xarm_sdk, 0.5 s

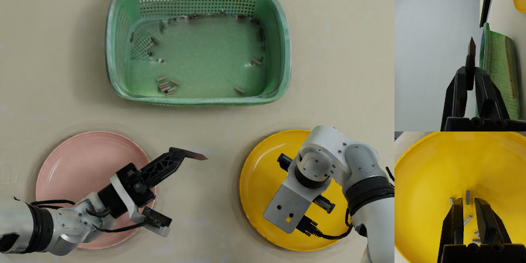R 261 -155 25, -24 7 -97, 47 88 -5, 14. L 294 33 106, 65 -76 9, 11 -3 -99, 11. Camera 81 -18 927, 30 3 -95, 11 -99 0
right.set_servo_cartesian([260.8, -155.3, 24.7, -176.9, -14.1, 150.9])
right.set_gripper_position(143)
left.set_servo_cartesian([294.1, 33.4, 106.2, -84.9, 3.6, -139.2])
left.set_gripper_position(111)

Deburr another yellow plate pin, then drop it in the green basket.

right.set_servo_cartesian([259.0, -157.6, 16.2, -176.7, -14.2, 150.5])
right.set_gripper_position(123)
left.set_servo_cartesian([293.9, 33.3, 105.9, -84.9, 3.6, -139.2])
left.set_gripper_position(0)
